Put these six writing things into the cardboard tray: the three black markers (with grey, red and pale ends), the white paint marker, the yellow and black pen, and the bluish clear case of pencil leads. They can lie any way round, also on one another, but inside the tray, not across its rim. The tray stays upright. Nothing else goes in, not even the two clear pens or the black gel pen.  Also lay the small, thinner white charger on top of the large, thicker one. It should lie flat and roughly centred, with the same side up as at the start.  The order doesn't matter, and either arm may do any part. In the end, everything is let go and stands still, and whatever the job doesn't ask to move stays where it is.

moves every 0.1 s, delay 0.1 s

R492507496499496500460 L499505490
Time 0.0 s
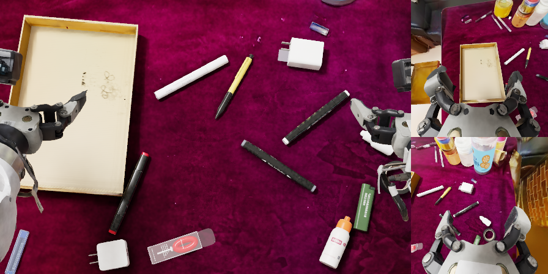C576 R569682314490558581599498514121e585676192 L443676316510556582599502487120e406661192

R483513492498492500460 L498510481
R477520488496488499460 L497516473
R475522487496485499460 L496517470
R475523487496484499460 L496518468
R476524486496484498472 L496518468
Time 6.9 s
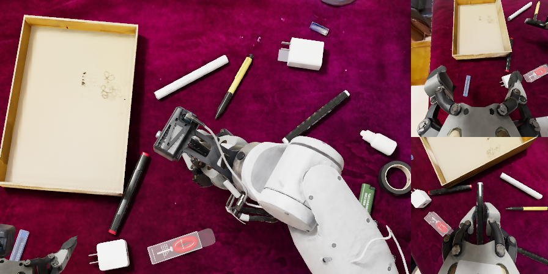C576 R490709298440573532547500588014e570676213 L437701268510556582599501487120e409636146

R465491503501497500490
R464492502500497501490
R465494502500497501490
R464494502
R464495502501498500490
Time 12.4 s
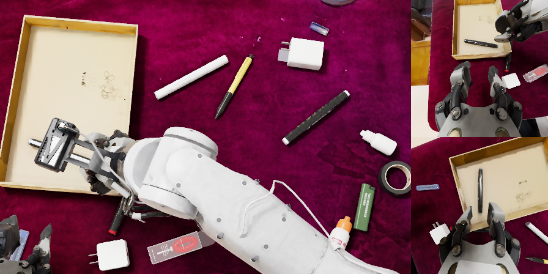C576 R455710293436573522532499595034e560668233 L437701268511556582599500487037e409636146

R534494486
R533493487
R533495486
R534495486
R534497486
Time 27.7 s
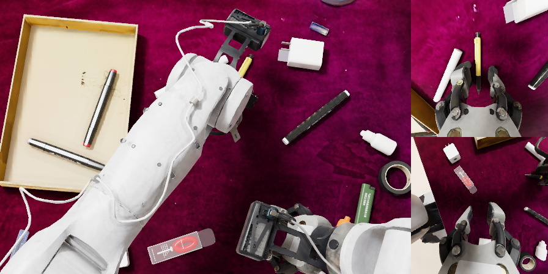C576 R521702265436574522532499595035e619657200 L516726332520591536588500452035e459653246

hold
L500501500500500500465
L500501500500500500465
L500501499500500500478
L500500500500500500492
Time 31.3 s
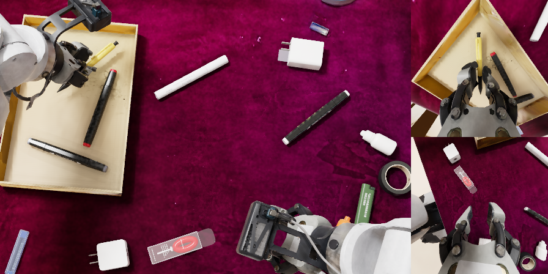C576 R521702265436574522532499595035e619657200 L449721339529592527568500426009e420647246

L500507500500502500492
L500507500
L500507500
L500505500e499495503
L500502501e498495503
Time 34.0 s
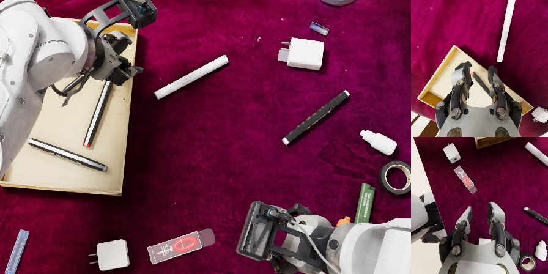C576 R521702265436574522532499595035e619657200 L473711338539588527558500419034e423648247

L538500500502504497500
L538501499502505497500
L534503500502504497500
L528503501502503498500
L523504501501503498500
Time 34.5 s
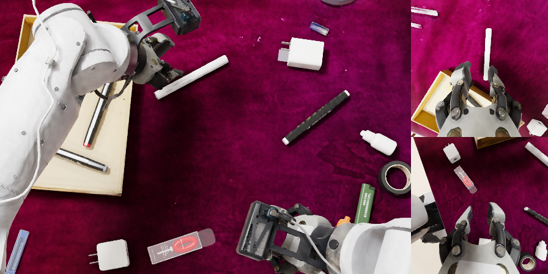C576 R521702265436574522532499595035e619657200 L490713337545585528553500415034e430649249

L517505501
L512507501
L509507501501501500500
L508505501
L506504501
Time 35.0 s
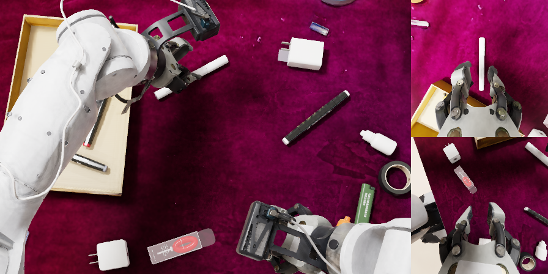C576 R521702265436574522532499595035e619657200 L495716337546584527551500414034e434649249

L506504501
L506504501501501499500
L507504501
L504502500
L503499501
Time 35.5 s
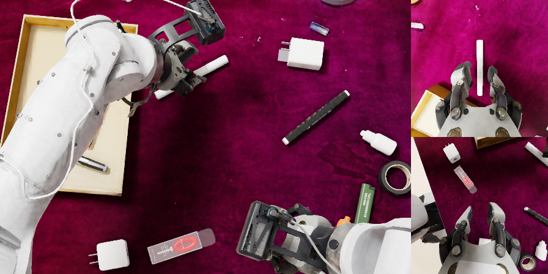C576 R521702265436574522532499595035e619657200 L498719337547584527550500414034e436649250

L502498501
L502498501
L502498501
L502498501
L501499501
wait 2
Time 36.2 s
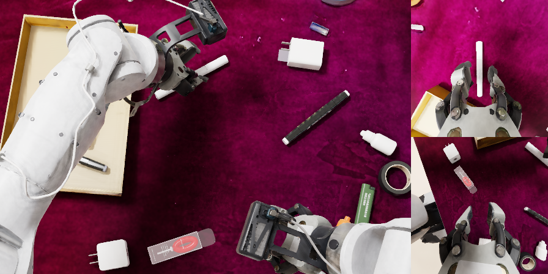C576 R521702265436574522532499595035e619657200 L498719337547584528550500413034e436649250

hold
L500504500
L500508500
L500510500
L500509500
L500508500
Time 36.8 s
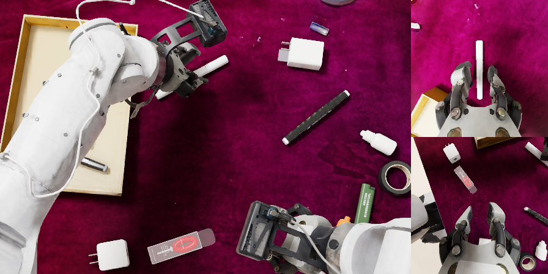C576 R521702265436574522532499595035e619657200 L498722337547584528550500413034e438649250

L500508500
L500508500
L500505500
L499502499
hold
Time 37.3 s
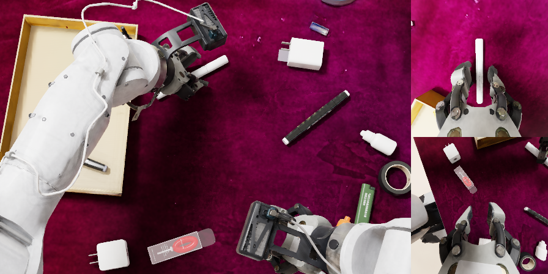C576 R521702265436574522532499595035e619657200 L498724337547584528550500413034e439649251

hold
L498502500
L498502500
hold
hold
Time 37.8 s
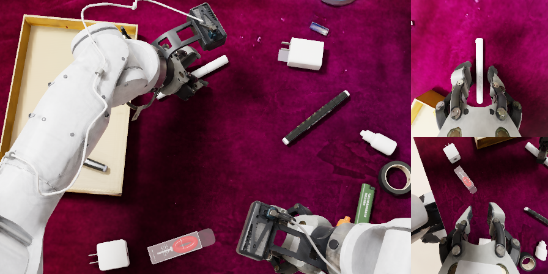C576 R521702265436574522532499595035e619657200 L498725337547584528550500413034e439649251

hold
L500499500500500500466
L500499500500500500466
L500500500500500500478
L500501500500500500488
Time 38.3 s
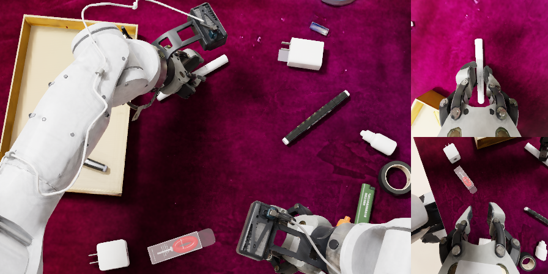C576 R521702265436574522532499595035e619657200 L498724337547584528550500413013e439649251

L500500500500500500488
L500500500500500500488
L498487500500499500490
L496474500
L485464502500497499490
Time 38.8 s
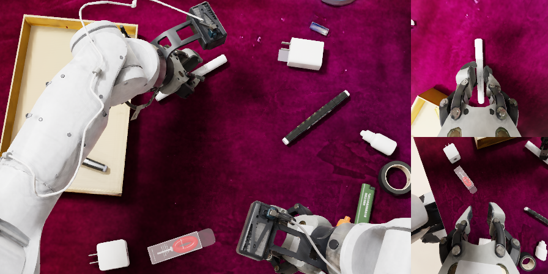C576 R521702265436574522532499595035e619657200 L497720337547584527550500414013e436649250

L475462501500496499490
L466472502501496499490
L466483502501497499490
L477494500
L477497500500497500490
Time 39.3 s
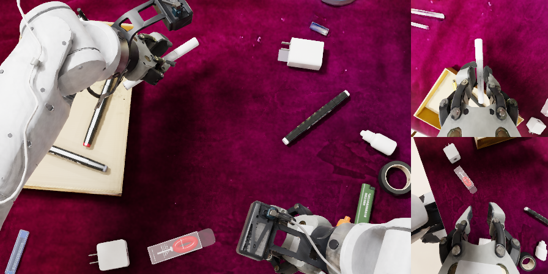C576 R521702265436574522532499595035e619657200 L483708338546584530555500417013e425649247

L471499499500497500490
L461502500500496500490
L463503500500496500490
L464505500500496500490
L464506501500496500490
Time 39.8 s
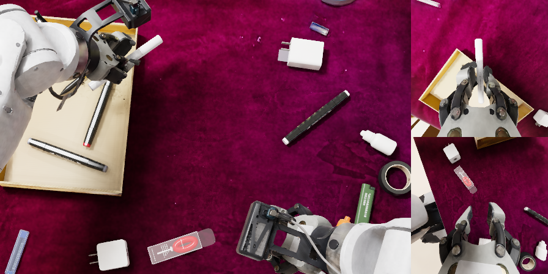C576 R521702265436574522532499595035e619657200 L467709339544584533560500420013e418649243

L463508500500496499490
L463509500500496499490
L465512500500496500490
L471512500500497500490
L477510499
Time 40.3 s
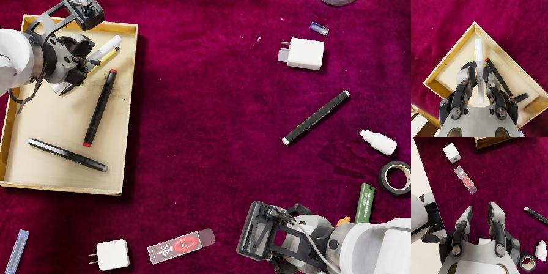C576 R521702265436574522532499595035e619657200 L451714339542583535564500423013e412648241

L483510500500498500490
L488510501
L493510500
L495509499
L497507500
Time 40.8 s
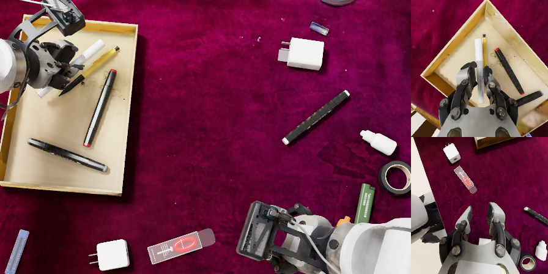C576 R521702265436574522532499595035e619657200 L445719339541584536565500424013e412647241

L497506501500499500490e497495503
L497505501e497494503
L494505500
L495504501
L498502501
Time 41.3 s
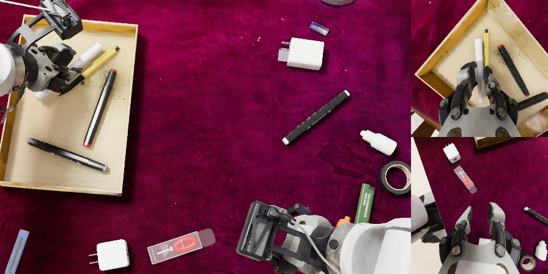C576 R521702265436574522532499595035e619657200 L443721339541584536566500425013e411646242

hold
L502499501
L502499501
hold
hold
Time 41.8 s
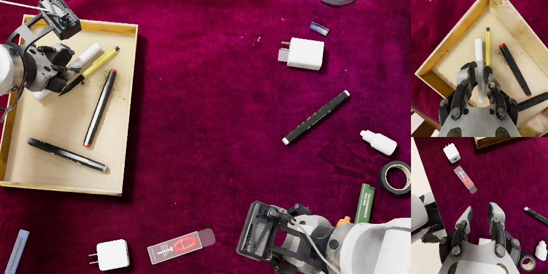C576 R521702265436574522532499595035e618657200 L443721340541584536566500425013e411646242

hold
hold
R489501498499498500532 L500500500500500500523
R477503496499495500532 L500500500500500500523
R468504495500493499521 L500495500500500500518
R466505495500492499500 L501490500
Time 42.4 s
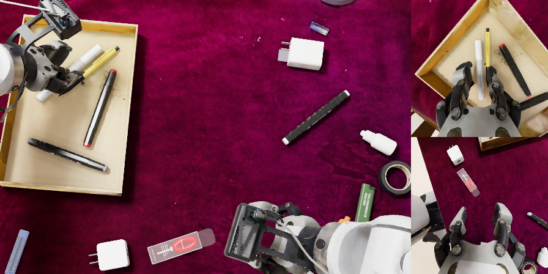C576 R514704264436575518527500596066e613661203 L443721340541584536566500425034e411646242

R464504494500491499500 L502483501
R464504494500490499500 L503481501
R464503494500490499500 L509480501
R465504495500491498500 L513480501
R464505495500491498500 L517483501e497496501
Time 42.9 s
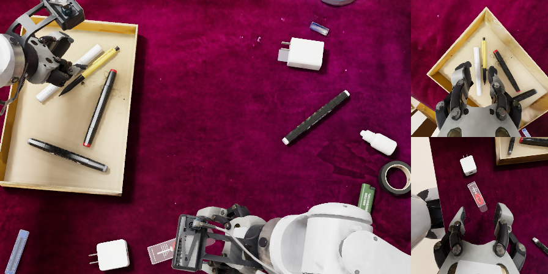C576 R496706261436576507511500599066e599669212 L447712340541584536566500425034e409645241

R464505494500491499500 L517486502e499496502
R465505494501491499500 L517489501
R465505494501491498500 L518490502
R465506494500491498500 L520492502
R465506495500490498500 L520492502
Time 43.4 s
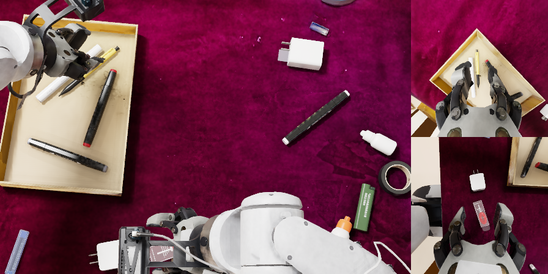C576 R479709259437578497495500600066e585672221 L456706341541584536566500425034e410644242

R468508495501491498500 L519492502
R473507496501493499500 L517493502
R479506496500494499500 L514495501
R484506498500496499500 L511496500
R487506498 L509496500
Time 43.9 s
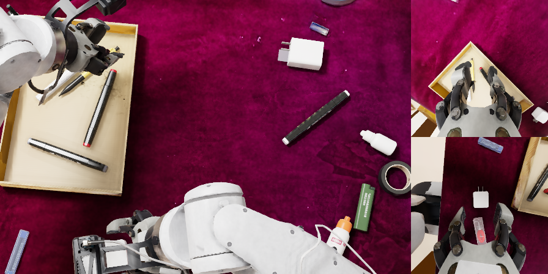C576 R467713257440579490483500599066e573672227 L463704341541584536566500425034e413645244

R490507498500498499500 L507497501
R491506498 L506497501
R492504500 L505498500
R493504499501498500500 L504498500
R494504499 L505498500
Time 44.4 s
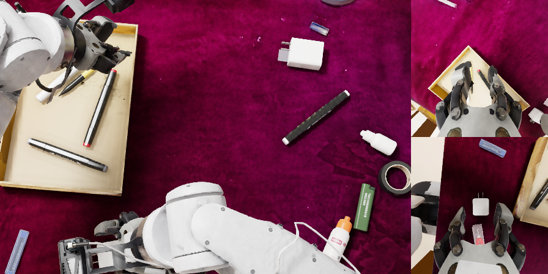C576 R463716257441580489481500598066e569672228 L466702341541584536566500425034e414645245

R494504499 L505498501
R495502499 L504499500
R497500500
Re501497505
Re501498505
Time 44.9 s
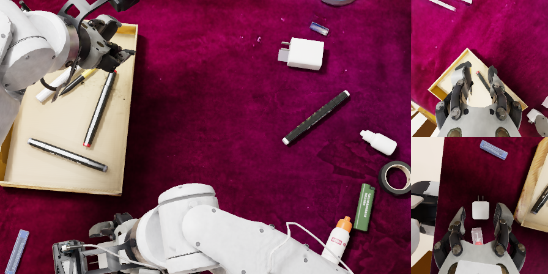C576 R461717256441580488480500598066e567671228 L468702342541583537566500425034e415645245

hold
hold
hold
R500506500
R500511499
R501512498
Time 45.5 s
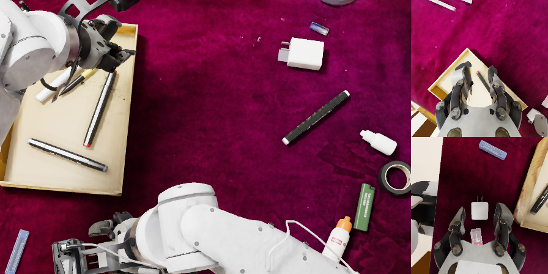C576 R461718257441580489480499598066e567671229 L468702341541583536566500425034e415645245

R501510497
R500509498
R500509498
R500509498499499500500
R499508497
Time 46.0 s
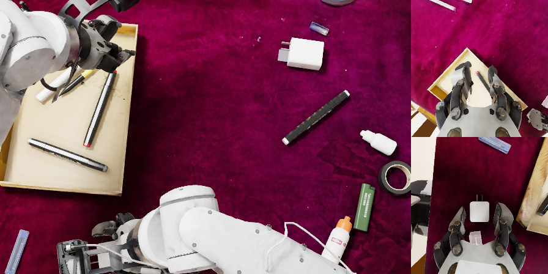C576 R461723257441580488480499598066e568671229 L468702341541584536566500425034e415645245

R499505498
R499501498
R499500498e501498504
R499499498
hold
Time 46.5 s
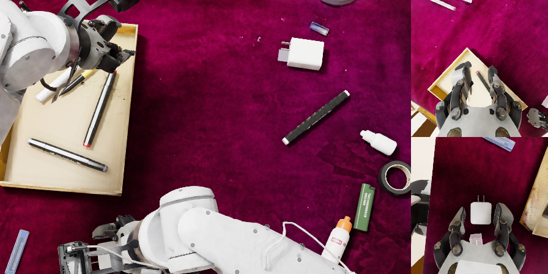C576 R461724256441580488479500598066e568671229 L468702341541584536566500425034e415645245

hold
hold
hold
R500500500500500500460
R500500500500500500460
R500500500500500500460
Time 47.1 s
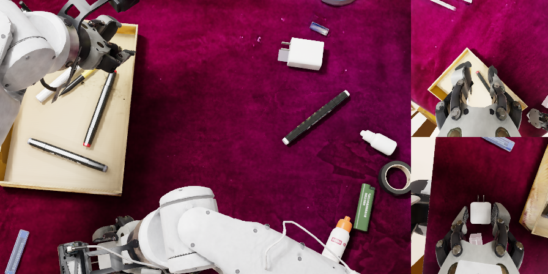C576 R461724256441580488479500598047e568671229 L468702341541584536566500425034e415645245

R500500500500500500460
R500500500500500500460
R500500500500500500460
R502488503500501500490
R504476505500503500490
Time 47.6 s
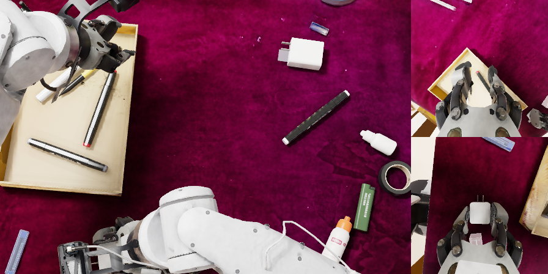C576 R462723256442580488480500598047e569670230 L468702341541584536566500425034e415645245

R510469516501505501490
R518470524501506501490
R523477530501508500490
R522482530500508500490
R513491518500504500490
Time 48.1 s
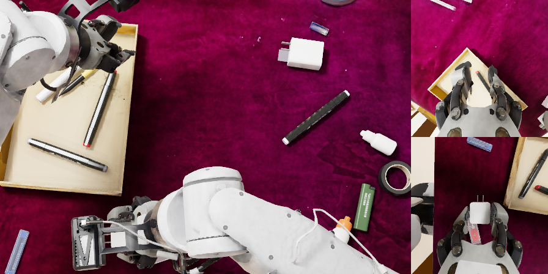C576 R470711266441580494491500600047e574669231 L468702341541584536566500425034e415645245

R514494519501505500490
R519493522500506501490
R524493529500508500490
R524494529501507500490
R523495528501507500490
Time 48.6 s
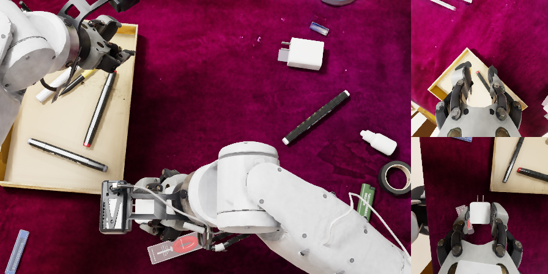C576 R480708277440580501501500600047e580668232 L468702341541584536566500425034e415645245

R523497529500508500490
R523497529500508500490
R524498529500508500490
R524499529500507500490
R523500529500507501490
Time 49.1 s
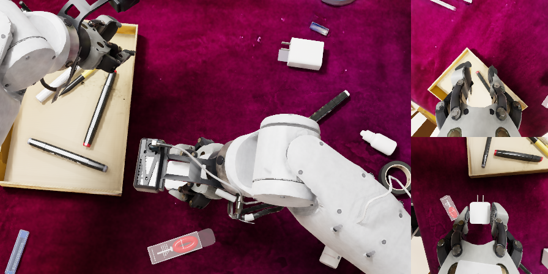C576 R492707290441580508514500599047e586666233 L468702341541584536566500425034e415645245

R524500529500508500490
R524501529500508500490
R524501529501508500490
R524501529500507500490
R524501528500507500490
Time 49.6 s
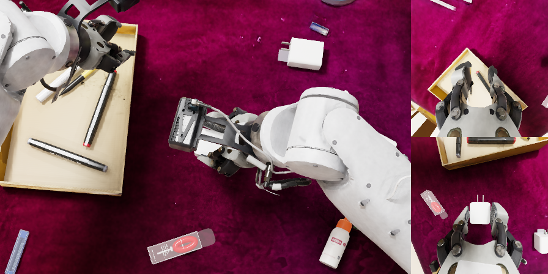C576 R504708303442580516526500596047e590664234 L468702341541584536566500425034e415645245

R524501529500508500490
R524502528500508500490
R524501529500508500490
R524501529501507500490
R524501529501507500490
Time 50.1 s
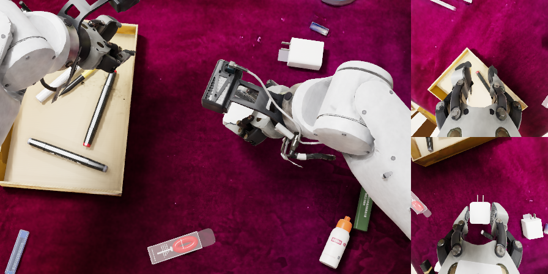C576 R515709316445580523539500592047e592662236 L468702341541584536566500425034e415645245

R525502529500508500490
R525501529500508500490
R525501528500507500490
R524501528500507500490
R524502529500508500490
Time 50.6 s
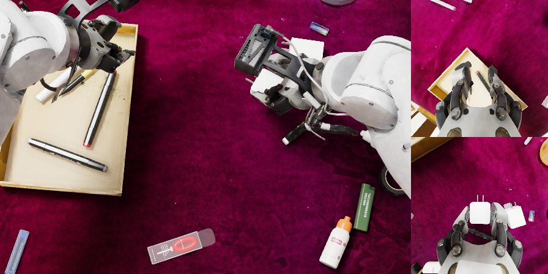C576 R528710329448580530550500586047e592659240 L468702341541584536566500425034e415645245

R523501528500507500490
R521501526500506500490
R518501523501506500490
R513500518501505500490
R510501514500503500490
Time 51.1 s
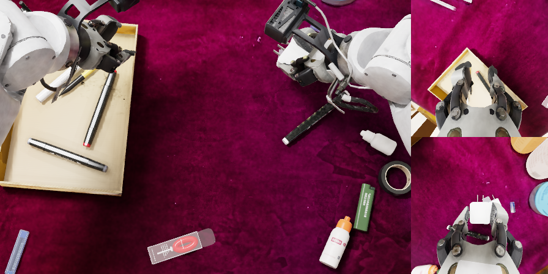C576 R538711341452580536559499581047e591655244 L468702341541584536566500425034e415645245

R509500513
R508500510500501501490
R506500508
R504501507500501500490
R503500507
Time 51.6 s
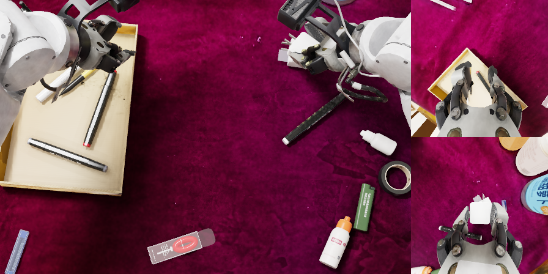C576 R543712345453580537561500579047e590653247 L468702341541584536566500425034e415645245

R503500506500501500490
R503501505
R502501504
hold
hold
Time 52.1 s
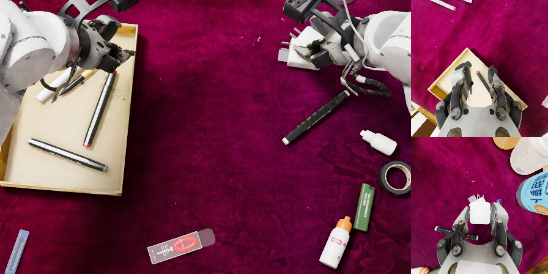C576 R545712348454580537562500578047e590652248 L468702341541584536566500425034e415645245

R498500500
R498500499
hold
hold
hold
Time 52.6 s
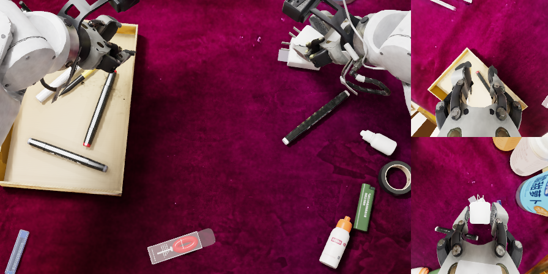C576 R544712348453580537562499579047e589652249 L468702341541584536566500425034e415645245

hold
R500505500
R500508500
R500509499
R499507500
R499508500
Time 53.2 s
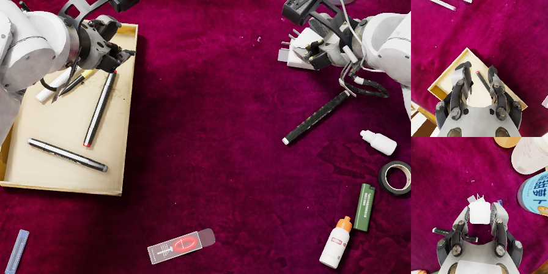C576 R544715348453580537562499578047e589652249 L468702341541584536566500425034e415645245

R500508500
R500505500
hold
hold
hold
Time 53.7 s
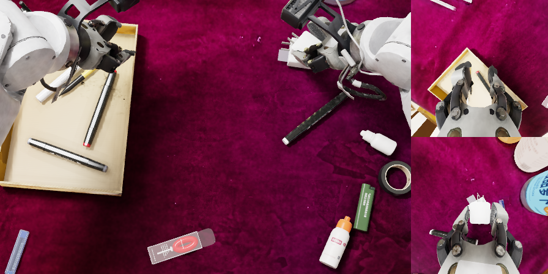C576 R544717347453580537562500578047e588652249 L468702341541584536566500425034e415645245

hold
R500500500500500500514 L510501497
R500500500500500500513 L521503495
R500496500500500500511 L532505492
R501491500 L535505490
R504485500 L536505490
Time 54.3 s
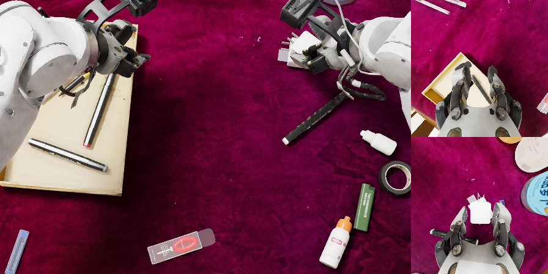C576 R544715347453580537561500579058e589652248 L477703339541584537567500425034e418647245

R508483500501501501500 L536505490500502500500
R513484499501501502500 L535505490
R517486498501501502500 L535505490
R519489498 L535505490
R519491497501500502500 L536505489499502500500
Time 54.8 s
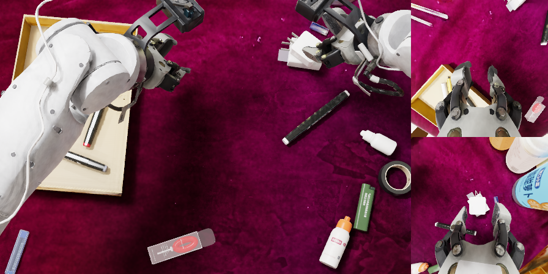C576 R549708347452579538562500578058e594652246 L493705334541584536566501425034e425650245

R519493497 L535505490
R520495497502501501500 L535505491
R518496497502500502500 L534505491
R518497496 L535505490500502499500
R519497498501501502500e516494495 L535506490
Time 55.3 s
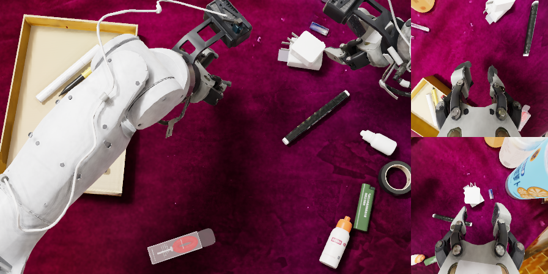C576 R558705345449576540562500579058e600651243 L510708329542584535564500423034e434652246

R519497498e516494494 L534506491
R520498497501500500500 L535505490
R517496498502500501500 L534505490
R518497497501500502500 L535506490500501500500
R519499497501500502500 L534507491
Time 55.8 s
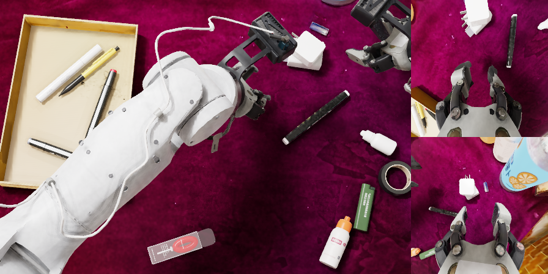C576 R566704343447574542562499579058e606649240 L526710324542584535564500423034e444653247

R520498498 L534506491500502500500
R520499497501501501500e514493495 L534505492
R518498497e514491495 L532506493
R518499497501501501500 L527506493
R514497499 L521505495
